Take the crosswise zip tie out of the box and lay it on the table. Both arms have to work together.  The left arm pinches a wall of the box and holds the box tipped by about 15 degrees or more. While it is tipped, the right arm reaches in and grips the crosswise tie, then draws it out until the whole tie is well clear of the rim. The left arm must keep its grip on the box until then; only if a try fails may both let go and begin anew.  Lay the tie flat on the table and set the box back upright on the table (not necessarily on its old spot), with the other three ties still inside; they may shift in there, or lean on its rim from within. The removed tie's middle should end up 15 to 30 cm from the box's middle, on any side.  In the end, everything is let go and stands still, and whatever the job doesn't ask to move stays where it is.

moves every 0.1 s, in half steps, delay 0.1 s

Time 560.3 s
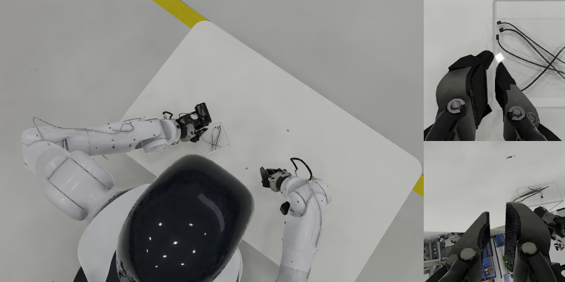C579 R542838290461584539413480455012e548787189 L493848331564572525536499407001e384767297

R460502521498498499495 L521478491502502501500
R456500525498498499495 L535478487504504500500
R449498529 L553480479509506500500
R449500529 L563484474512506502500
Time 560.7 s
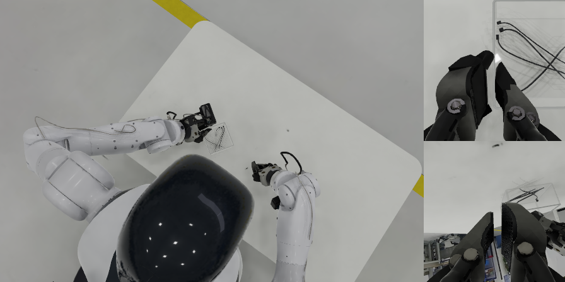C579 R534838295461584538413480455006e549787192 L497845330564573526535502406001e386768297

R456504528502500501495e499500522 L564484472514506503500
R465504526502500501495e507498520 L556484474516506504500
R480506514 L540488482512506502500
R484510516 L531492481514504503500
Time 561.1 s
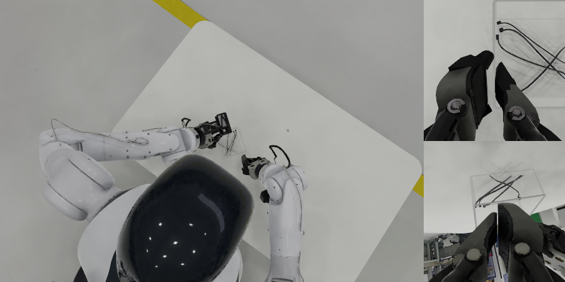C579 R527839300461584538413480455000e547787196 L508843325562572531531513406001e394773297

R484512521 L524494486519502506500
R485512519 L523496481516502504500
R488510516 L514498487512502502500
R490508513 L507502492508500502500
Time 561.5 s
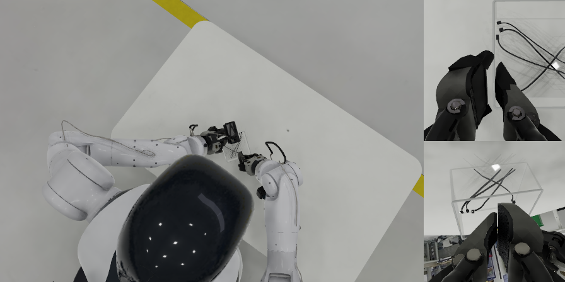C579 R524841303461584538413480455000e546788199 L513841322561570538529525408001e398776296

R490506513e506496515 L502504497507500504500
R490506513e506496513 L505504496508500502500
R496506507 L504502498
R497506505 L502504497
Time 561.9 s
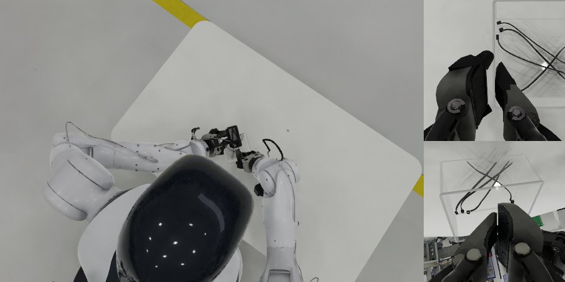C579 R523843305461584538413480455000e547787201 L514842321560569542528531409001e400777295

R495504509 L500502500503500502500
R494502506
R496500502
hold
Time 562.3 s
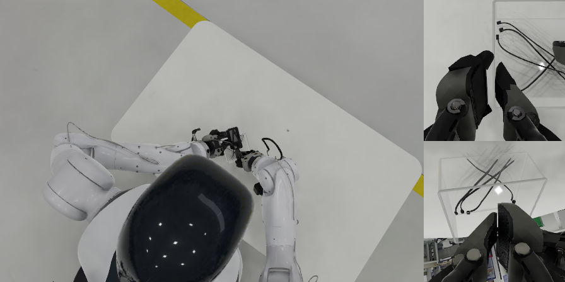C579 R522844306461584538413480455000e546787202 L514842321559569543528532409001e400777295

hold
R491508504499498502500
R483516509496498502500
R473528515494500503500
R465536521494500506500
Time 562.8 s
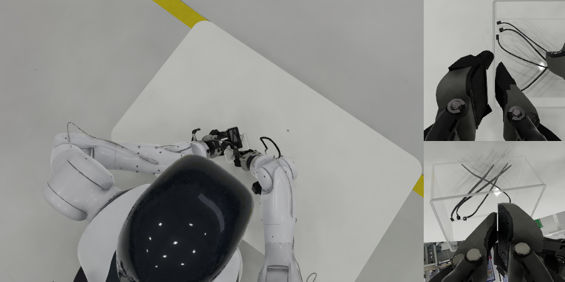C579 R520846307460584537413478455000e545787204 L514842321559569543528532410001e400777295

R464538519494500506500
R471534515495500504500
R480526511
R487520506
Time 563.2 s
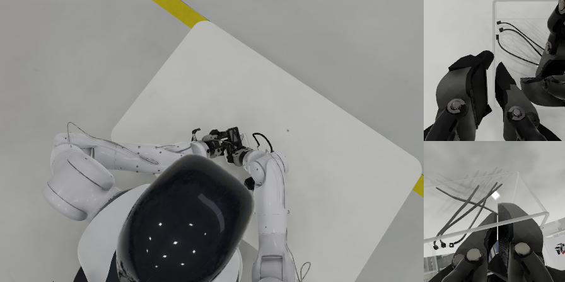C579 R514854310457584534414474456000e542787210 L514842321559569543528532410001e400777295

R500510504503502490500
R509504505506504481500
R513504501509506475500
R519506499510508474500
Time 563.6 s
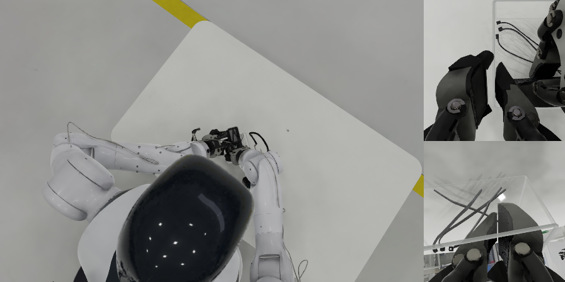C579 R515855313466586538411484457000e540788210 L514842321559568543528533410001e400777295

R518506496509506475500
R516506495507506476500
R508502493504502484500
R499496490501498494500
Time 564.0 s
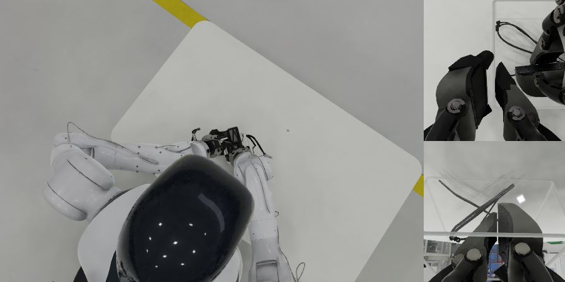C579 R518855313483588545408502461000e540788207 L514842321559568543528533410001e400777295

R496492495501488498514
R496490500501476498506
R499490506502468497505
R501494510503466495500
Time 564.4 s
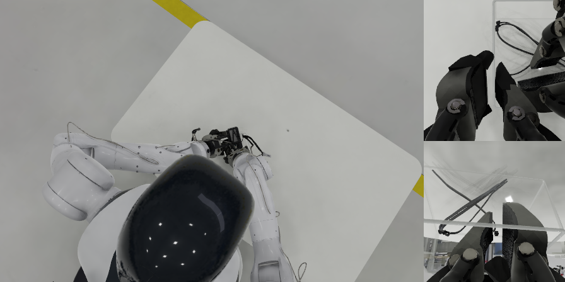C579 R517853312479587544414504450006e542788207 L514842321559569543528532410001e400777295

R500496512503464495500
R500496512502464497500
R499496511504466498505e515488527
R499498511504470498505e513486526
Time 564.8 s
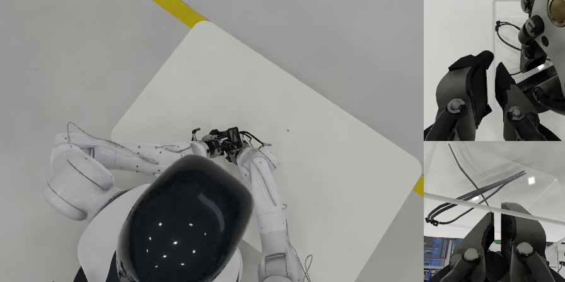C579 R516853314470587539430508429006e547785212 L514842321559569543528532410001e400777295

R498500508501482498500
R497502505501490498500
hold
hold
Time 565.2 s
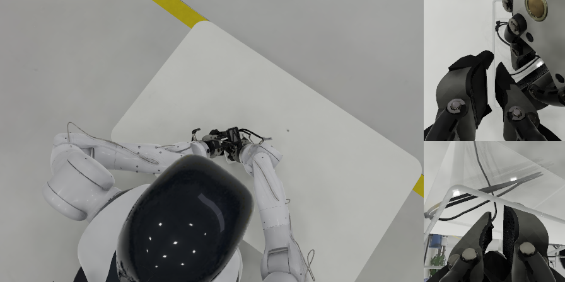C579 R516853316467587536439509421009e549783215 L514842321559569543528532410001e400777295

hold
hold
R496500500494504503500
R492502502490506506500
R493504505494504503500
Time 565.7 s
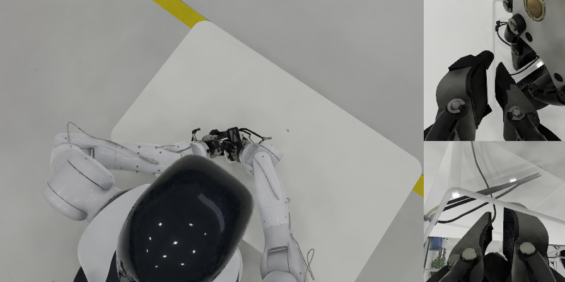C579 R516853316466588534438506422009e548783216 L514842321559569543528532410001e400777295

R493504505
R494504503
R495504502e510494506 L502500497
R496506500502500501491e513494501 L503500495
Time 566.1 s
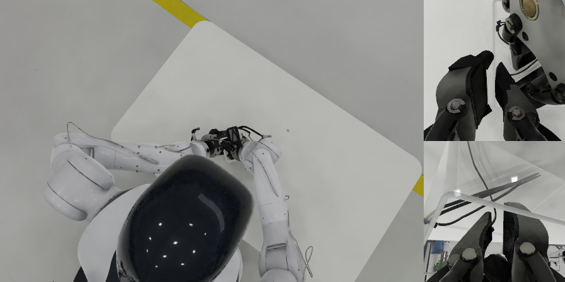C579 R515854316466588533437505422009e547783218 L513843322558569543528533410001e400777295

R495506497504500498491 L504498493
R497506494 L504498493
R497506494 L503498495
R497506494 L503498495
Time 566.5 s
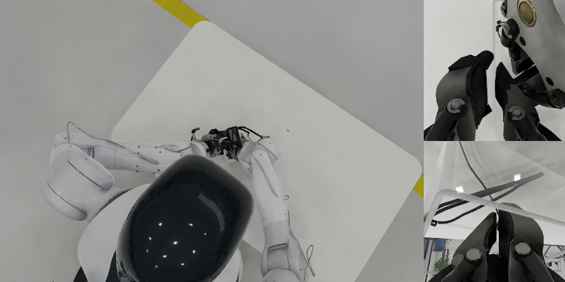C579 R515854317467588535437507423001e549782218 L513843322558569543528533410001e400777295

R497506494 L505498496
R497506494 L505498496
R498506495 L503498495
R498506495 L503498495
R497506494 L505498496
R497506494 L503498495
R498506495 L503498495
R498502492495496504500 L505498496
R497500489494492506500 L505496496
R494494487491484511500 L504494498
R492486486488480516500 L502494501
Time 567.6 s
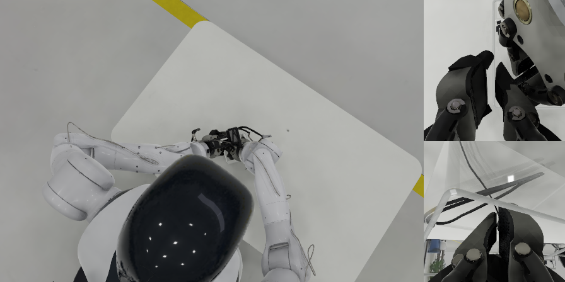C579 R514854315463588531440503420001e550781219 L513843321559569542528532409001e400777295

R494476490492478518500 L501488507
R496472491496478519500e538468526 L500484509
R497462489505482524500e551468508 L501478510
R501454487512482527500 L501474510
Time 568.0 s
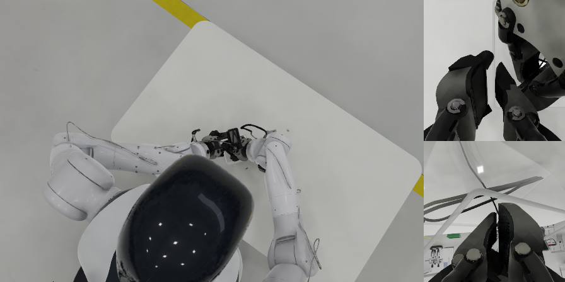C579 R513850312448583520453491412001e555777223 L514841320559569542527532409001e400777295

R503450486517486530500 L501470510
R504450489521490528500 L500472509
R504450484522490526500 L500474509
R501452482522490526500e543474476 L497474510
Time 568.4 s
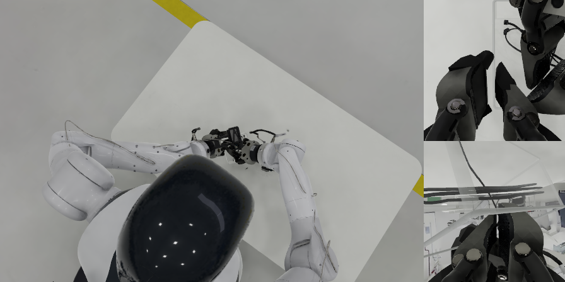C579 R513840310430567524464495407001e565772220 L514836320559569542527532409001e399776296

R496462482521492516500 L499480511
R500476484517494507500 L499488511
R499488486511494504500 L499492511
R496494486509496500500e524474498 L497496510
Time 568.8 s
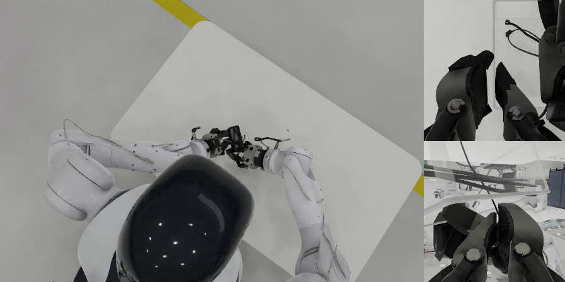C579 R512833307421555527470504405001e570768216 L514833320559569542527532409001e399776297

R495496488508496498500e530468501 L497498510
R499496486509494496500 L497498510
R499494490509496496500 L497498510
R497494489508496498500 L497498510
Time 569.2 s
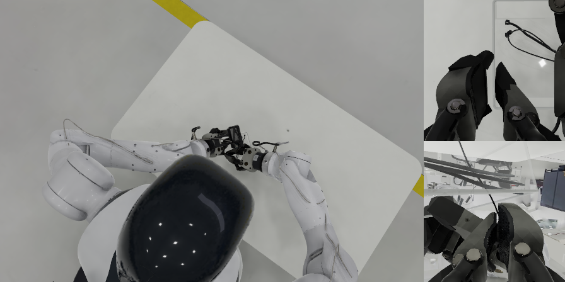C579 R510832304421554528473510404001e574765215 L514832320559569542527532409001e399776297

R496494491508496498500e517476503 L499500506
R498498495e515478506 L500500504
R505500496
R504498500
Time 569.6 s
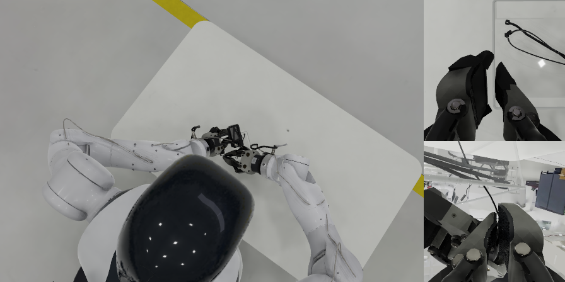C579 R509831303421554529475514404001e576762215 L514832321559568542528532409001e398776297

hold
hold
hold
hold
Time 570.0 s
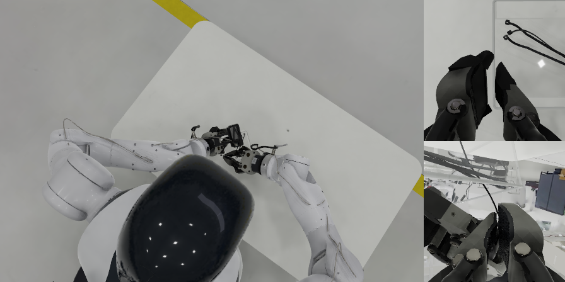C579 R509831303421554529475514404001e576762215 L514832321559569543528532410001e399776297

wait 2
R497498501
R494496499
R489494496500502500500
R485492494500504500500
R479490488501504498500e514486492
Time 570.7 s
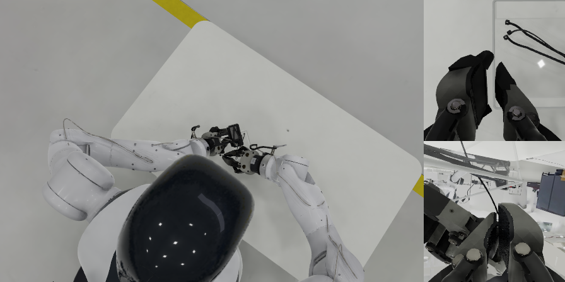C579 R508830303422554530474515405001e577762214 L514832321559568543528532410001e399776297

R477488487503504499500e515484490
R488494489
R494494490502502497500
R493492492
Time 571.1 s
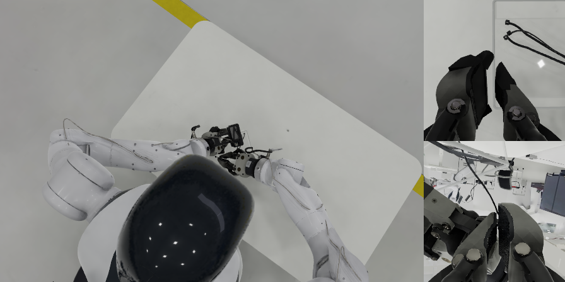C579 R505828301423554533471516406001e579760212 L514832321559568543528532410001e399776297

R490490490502500497500
R492492491
R492494493501502498500
R494494494502502497500
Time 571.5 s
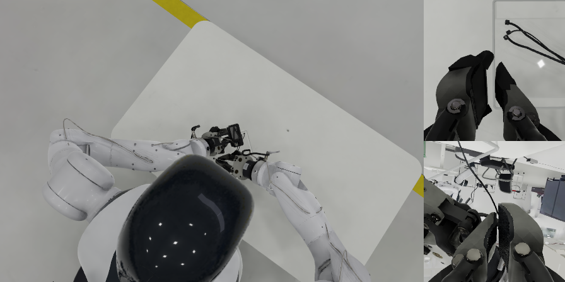C579 R503826299424556534471518406001e580759210 L514832321559568543528532410001e399776297

R493492492
R494494494503500499500
hold
hold
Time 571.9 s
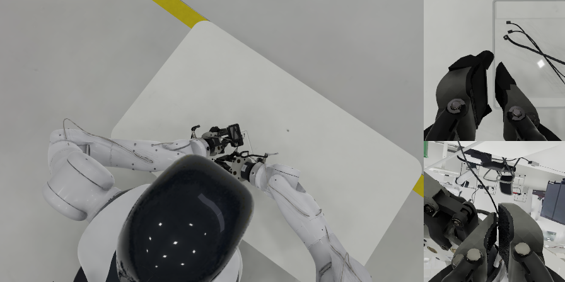C579 R502825298426557535471520406001e580759209 L514832321559568543528532410001e399776297

hold
hold
R500496491500500496500
R503492483500500491500 L500502500
R512484467500500479500 L500506500
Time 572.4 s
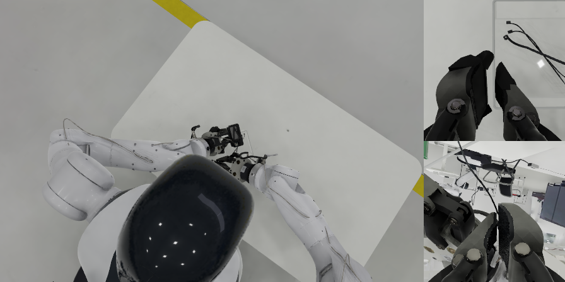C579 R502825297427558535471521406001e581758208 L514832321559569543528532410001e399776297

R519480454500500472500 L500510500
R532486452497500469500 L501512498
R544498458494502467500 L499512497
R556512479490502473500 L498512499497500498500
